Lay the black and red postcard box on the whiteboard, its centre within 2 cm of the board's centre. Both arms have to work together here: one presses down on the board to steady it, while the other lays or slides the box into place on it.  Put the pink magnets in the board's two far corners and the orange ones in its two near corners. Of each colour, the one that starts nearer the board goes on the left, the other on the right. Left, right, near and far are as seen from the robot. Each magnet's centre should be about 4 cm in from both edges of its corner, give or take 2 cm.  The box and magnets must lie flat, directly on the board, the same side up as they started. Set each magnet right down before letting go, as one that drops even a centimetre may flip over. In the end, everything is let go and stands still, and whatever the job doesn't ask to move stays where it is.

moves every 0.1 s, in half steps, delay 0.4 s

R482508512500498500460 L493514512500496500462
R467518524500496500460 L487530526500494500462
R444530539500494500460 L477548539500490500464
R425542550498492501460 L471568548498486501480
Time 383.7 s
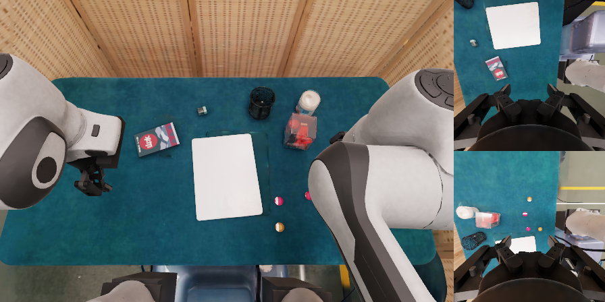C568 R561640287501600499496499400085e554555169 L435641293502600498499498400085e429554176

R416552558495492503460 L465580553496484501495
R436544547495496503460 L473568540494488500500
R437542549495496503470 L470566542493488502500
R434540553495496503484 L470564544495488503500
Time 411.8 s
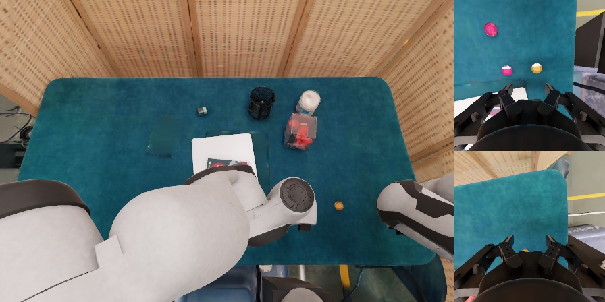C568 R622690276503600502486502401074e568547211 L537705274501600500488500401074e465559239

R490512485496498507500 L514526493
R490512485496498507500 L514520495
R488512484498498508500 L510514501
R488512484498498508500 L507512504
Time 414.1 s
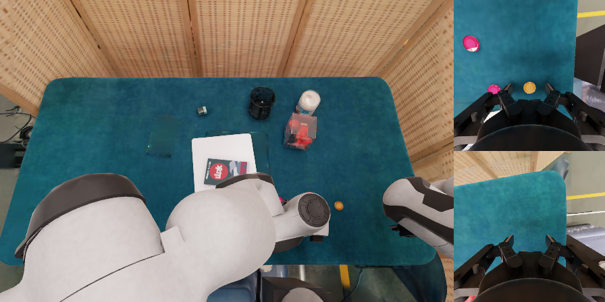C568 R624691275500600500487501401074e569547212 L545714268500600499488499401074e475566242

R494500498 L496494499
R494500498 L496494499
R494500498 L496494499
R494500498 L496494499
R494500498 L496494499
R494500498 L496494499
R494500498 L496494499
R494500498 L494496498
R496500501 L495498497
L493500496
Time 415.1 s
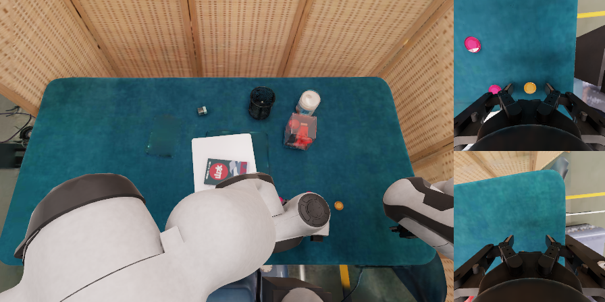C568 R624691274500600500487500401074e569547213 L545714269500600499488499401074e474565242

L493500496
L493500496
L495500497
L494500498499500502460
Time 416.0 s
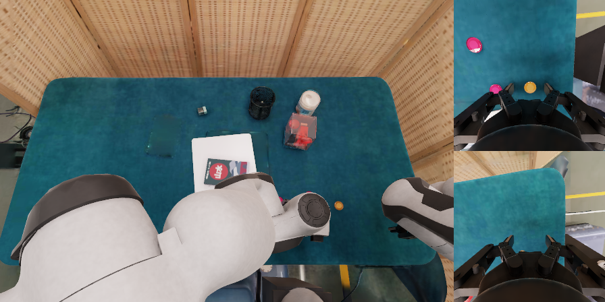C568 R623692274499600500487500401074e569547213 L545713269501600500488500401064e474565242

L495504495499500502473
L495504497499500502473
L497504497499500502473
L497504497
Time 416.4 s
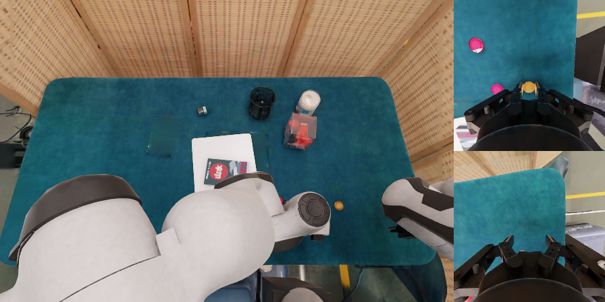C568 R623692274499600500487500401074e569547213 L545713269501600500488500401027e474565241

L497504497
L497504497
L497504497
L494480498
L492456500
L463450507
L436450514
L415458517
L399472523
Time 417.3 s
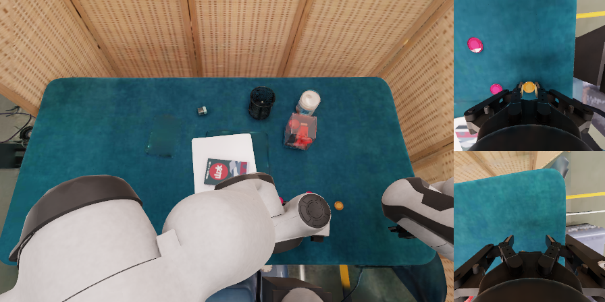C568 R623692274500600500487500401074e569547213 L545713269500600500488500401027e473564241

L394482524
L399490523
L428492514495502495490
L432494515497502495490
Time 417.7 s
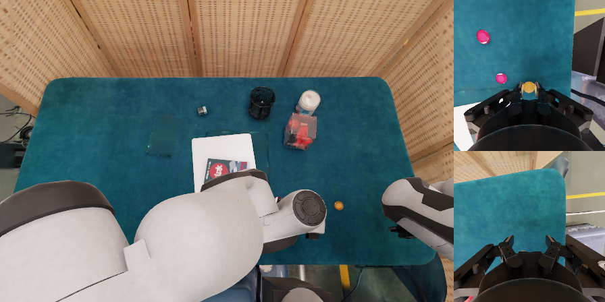C568 R623692274500600500487500401074e569547213 L538707271499600502488502401027e468560238

L429494516497502495490
L420494520
L435492518497500495490
L428492522
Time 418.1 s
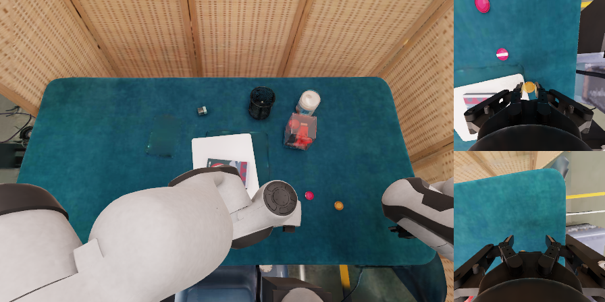C568 R623691274500600500487500401074e569547213 L523706275498600501488501401027e461556237

L425490524
L416492527
L432492521
L428492522
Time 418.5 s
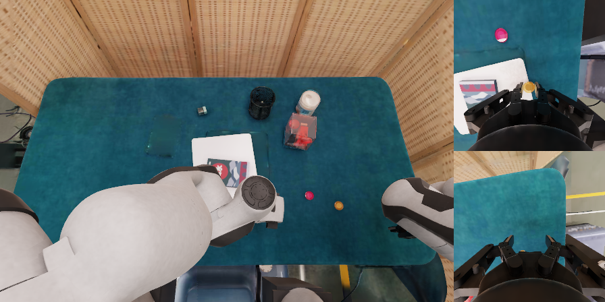C568 R623691274500600500487500401074e569547212 L513706277497600501488500401027e457554237

L428492522
L427492524
L440492521
L449500520
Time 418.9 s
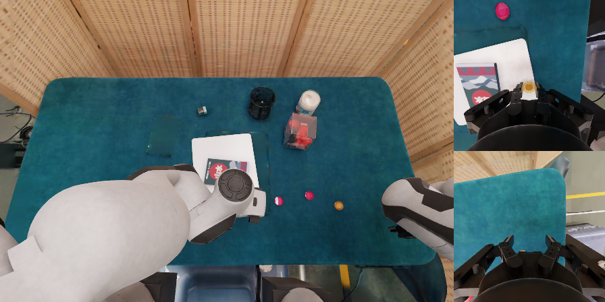C568 R623691274500600500487500401074e569547212 L501706280497600500488500401027e452553236

L459506516
L465512514
L476510512
L487516511
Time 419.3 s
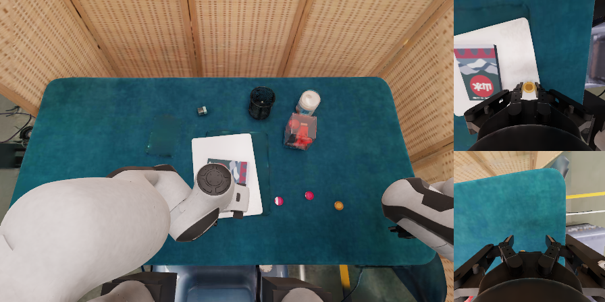C568 R623691274500600500487500401074e569547212 L491706283497600500488499401027e449551235

L495520511
L499524510
L499524510
L499526510
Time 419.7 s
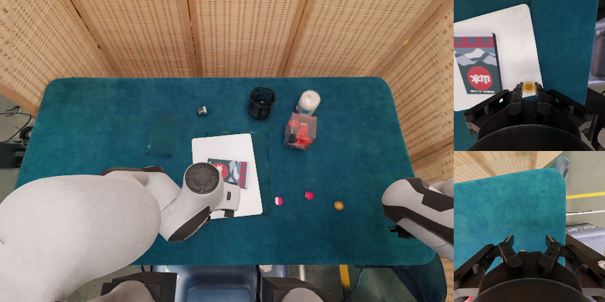C568 R623691274500600500487500401074e569547212 L486707284498600500488500401027e448551235

L499526510
L502526509
L504528507
L506524508
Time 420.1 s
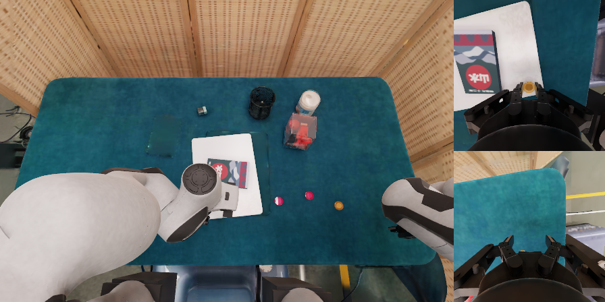C568 R623691274500600500487500401074e569547212 L486708284499600500489500401027e448552237

L506520508
L508514508
L508512510
L508510510
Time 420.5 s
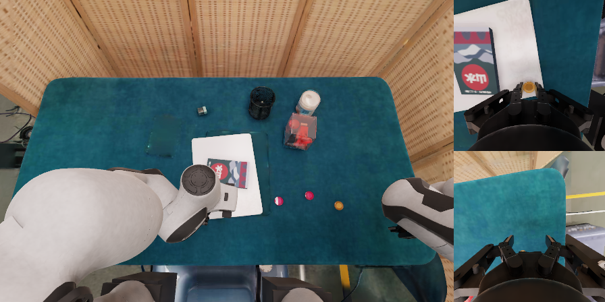C568 R623691274500600500487500401074e569547212 L485710283499600500489500401027e449553238

L507508512
L507506512
L507504512
L507504514
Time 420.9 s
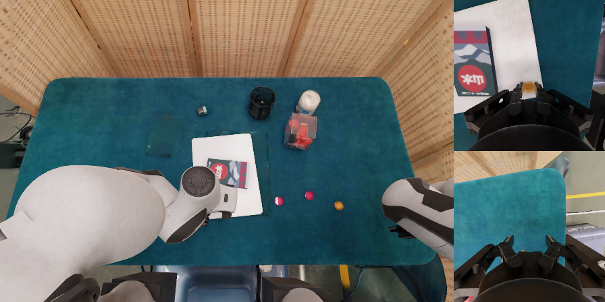C568 R623691274500600500487500401074e569547212 L486712283499600500489500401027e450553240

L507504514
L507504514
L507504512
L507504512
L507504512
L505504512
L505504512
L506504510
L506504510
L506504510
L506504510
L506504510
L506504510
L502504507
L501502504
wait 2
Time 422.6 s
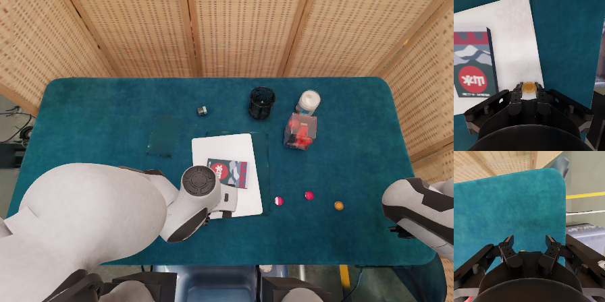C568 R623691274500600500487500401074e569547212 L486712284499600500488500401027e450554240

L500502500500500500522
L500500500500500500522
L500500500500500500522
L500500500500500500513
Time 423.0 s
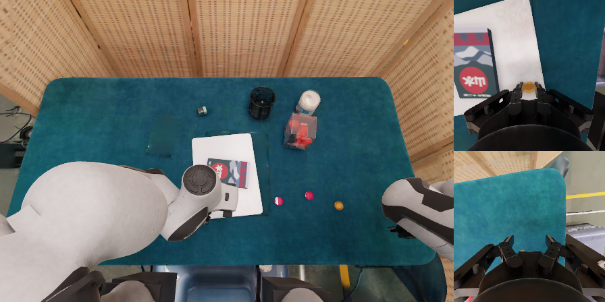C568 R623691274500600500487500401074e569547212 L486712284500600500488500401027e450554241

L502478499
L505454497
L533448501498500499525
L560444499498500499525
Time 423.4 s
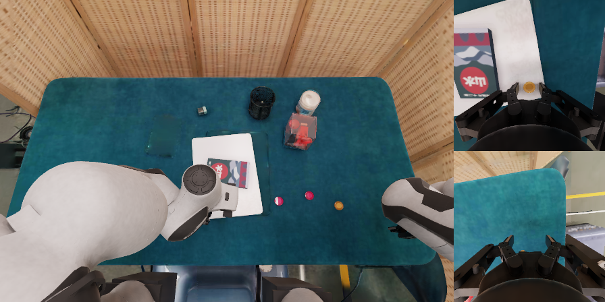C568 R623691274500600500487500401074e569547212 L487712284500600500488500401049e450554241

L575448499498498499523
L587462498498496501511
L592476496498494501500
L597486495496494501500
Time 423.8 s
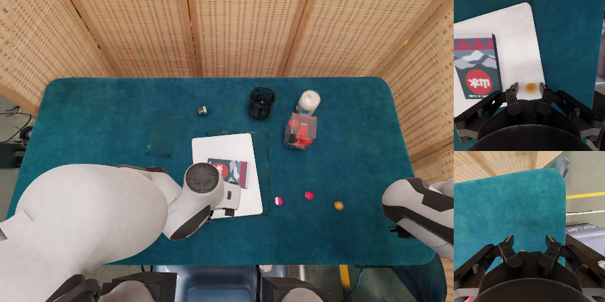C568 R623691274500600500487500401074e569547212 L489710285500600501486501401058e450553239

L570496492496494501500
L571504496495494503500
L575508497495494503500
L587506500495494503500
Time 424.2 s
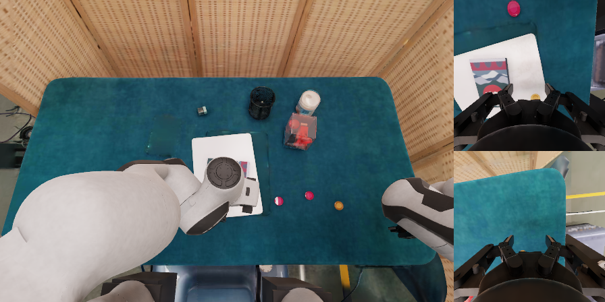C568 R623691274500600500487500401074e569547212 L502704287501600502485502401074e451553237

L571504498497496503500
L575502499497496503500
L579502500497496503500
L589500501497496503500
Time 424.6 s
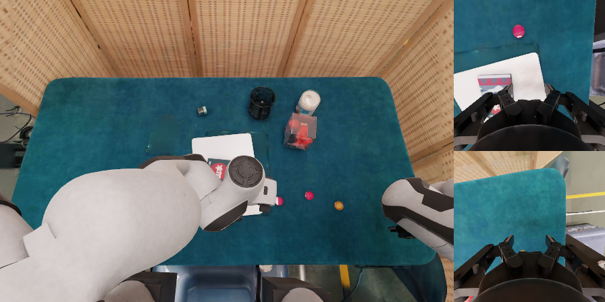C568 R623691274500600500487500401074e569547212 L513704288501600501486502401074e455555239

L570498500497496503500
L575500499497496503500
L577502500497496505500
L581502501497496505500
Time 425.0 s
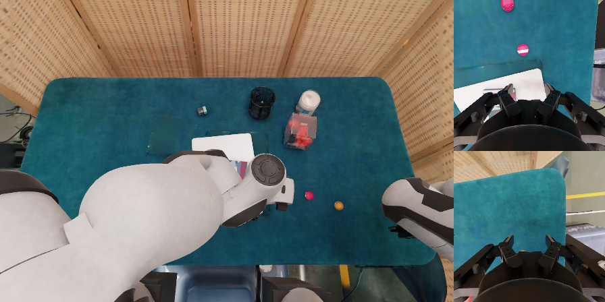C568 R623691274500600500487500401074e569547212 L524704288502600501486501401074e460558242

L568500500497496503500
L556514498497496503500
L538524496497494503500
L528528495497494503500
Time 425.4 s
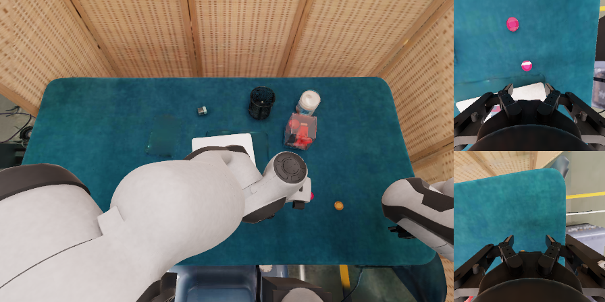C568 R623691274500600500487500401074e569547212 L535704289501600501485501401074e465561244

L524526496497496503500
L519518497
L515512498
L511510497
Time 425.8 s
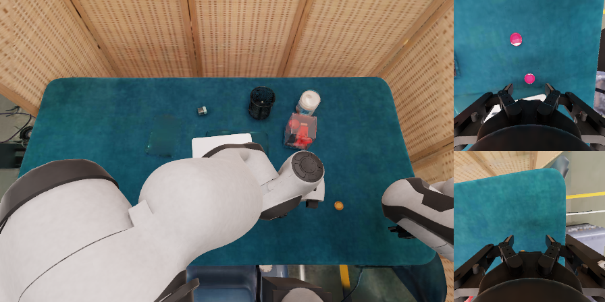C568 R623691274500600500487500401074e569547212 L543707290501600500486501401074e470565246

L507510498
L505512497
L507512498
L507508496
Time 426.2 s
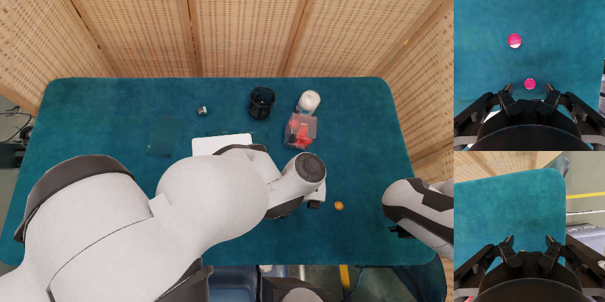C568 R623691274500600500487500401074e569547212 L545711290500600499485499401074e473568249

L509502496
L509498496
L509494498
L507492498
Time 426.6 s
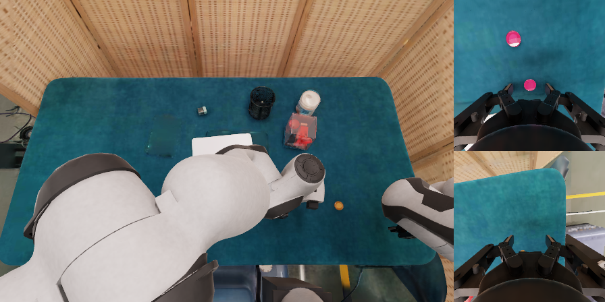C568 R623691274500600500487500401074e569547212 L545714290500600499485499401074e474569250

L507492498
L507492498
L507492498
L507492498
L507492496
L505494495
L503494497
L501496496
